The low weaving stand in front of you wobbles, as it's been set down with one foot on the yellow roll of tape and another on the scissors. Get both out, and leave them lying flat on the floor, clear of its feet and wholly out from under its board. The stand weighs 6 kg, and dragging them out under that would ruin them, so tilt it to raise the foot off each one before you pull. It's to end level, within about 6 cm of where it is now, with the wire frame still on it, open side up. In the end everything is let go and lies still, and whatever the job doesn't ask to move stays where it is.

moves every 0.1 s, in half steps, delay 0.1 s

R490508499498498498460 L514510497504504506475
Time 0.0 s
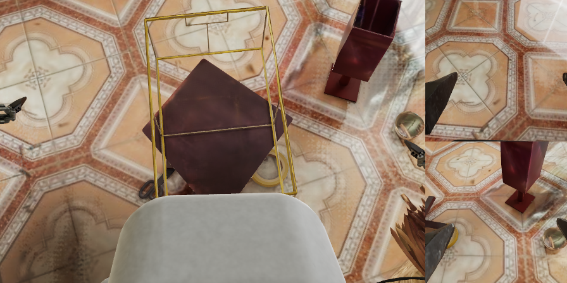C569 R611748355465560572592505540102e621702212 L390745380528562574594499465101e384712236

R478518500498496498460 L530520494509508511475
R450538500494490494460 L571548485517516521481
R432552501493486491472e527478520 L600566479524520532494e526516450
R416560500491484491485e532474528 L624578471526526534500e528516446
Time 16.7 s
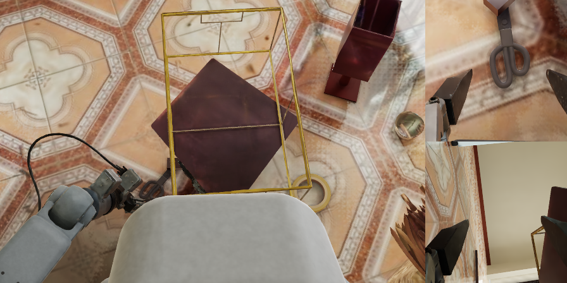C569 R480790357432490572508401494076e581740253 L455823346534586537571503430075e393722244

R494500500 L502500504
R496498500
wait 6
R498482496 L502502502
R497464492 L504504502
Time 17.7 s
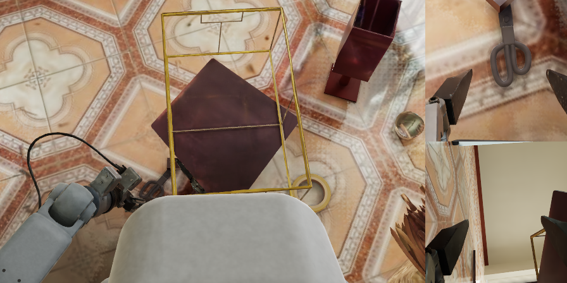C569 R478789357432490572507400493076e581740253 L455824346533587537572501431075e393722245

R498460494 L508508503
R502464502 L512514503
R505472514 L512518505
R504468522 L510520505
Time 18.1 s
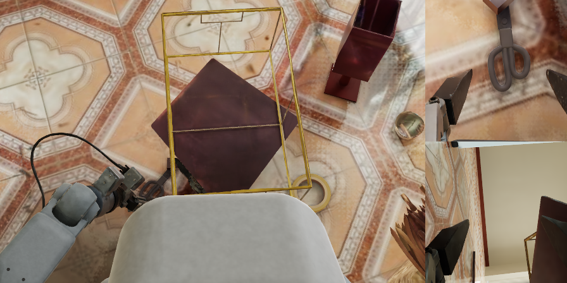C569 R478786356431492572506400494075e584739251 L457825347534587537572501431075e395724246

R504466530504502504500 L508520507
R504464534506502504500 L510520507
R502466530506502504500 L508518507
R502468524504502506500 L506520504
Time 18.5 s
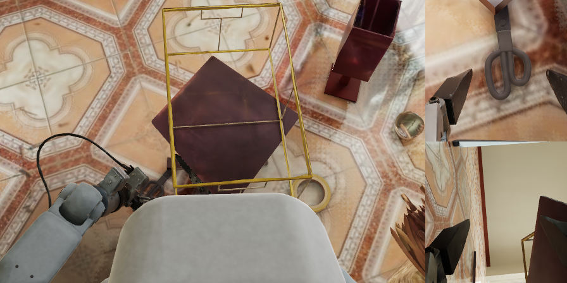C569 R478785359431493572505400495074e585739252 L459829348534587537572501431075e397726248

R503470518504502506500e505498516 L504520504e503502514
R503472516506502504500e505498514 L504518506e503502516
R501474512506502502500 L504516506
R503474512506502504500 L504516504
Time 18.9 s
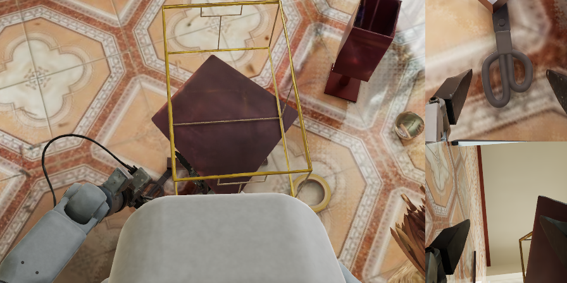C569 R478784360431493572505400495073e585739254 L461833350534587537572501431075e399727250

R501474510504502504500 L504514502
R501476510504502504500 L502514502
R501478510 L500512504
R499480508 L502510502
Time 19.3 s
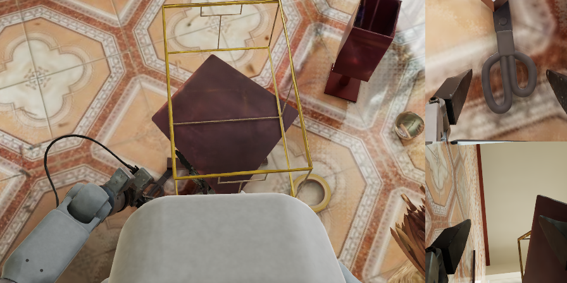C569 R479783360431492572506400495072e585739254 L461835350534587537572501431075e400728251

R500484506 L502508502
R500484504 L502506502
R500484504 L502504502
R500484506e505498510
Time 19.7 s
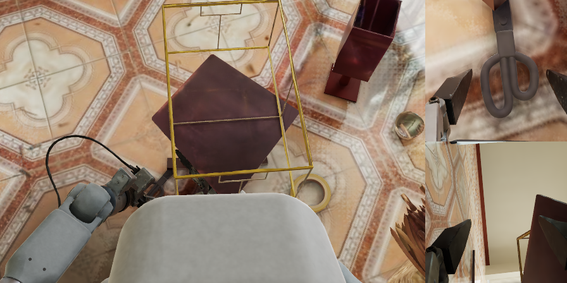C569 R479783360431492572506400494071e586739254 L462836350534587537572501431075e401728252

R500476506504500502505e509496511
R501468508504500502505
R505464514504500502505
R507460521504500504505
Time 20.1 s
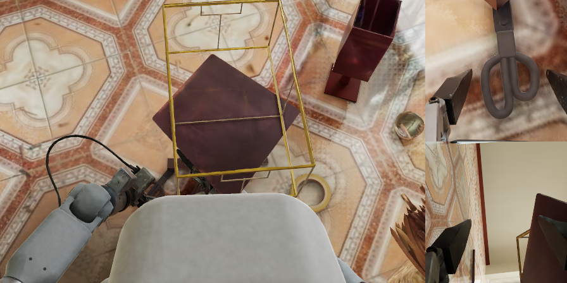C569 R480783361432493572505400495071e587738255 L462837350534587537572501431075e401729252

R504460522504500504505
R504460522504500502505
R501466516504500502505
R495470510504500504505
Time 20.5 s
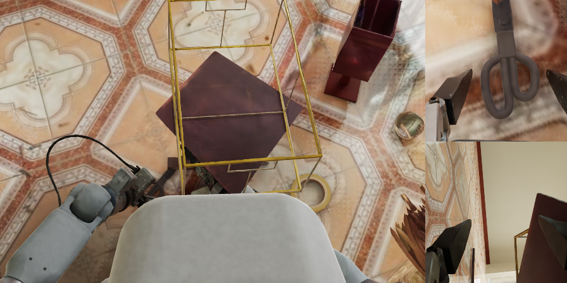C569 R482781363432493573505400495071e589737255 L462837350534587537572501431075e401729252

R492472505504500504505
R492472505504498504505
R492472505504498504505
R492474505504500504505
R492474505506500504505
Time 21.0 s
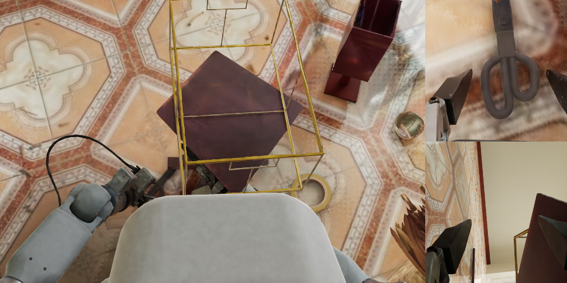C569 R482781363432493573505400495071e589737256 L462837350534587537572501431075e401729252

R492472505506500504505
R492474505504500504505
R492474505504500504505
R492474505504500504505
R492474505504500504505
R492474505504500504505
R492474505504500504505 L500500500500500498468
R492474505504500504505 L500500500500500498468
R492474505504500504505 L498502498498500500476
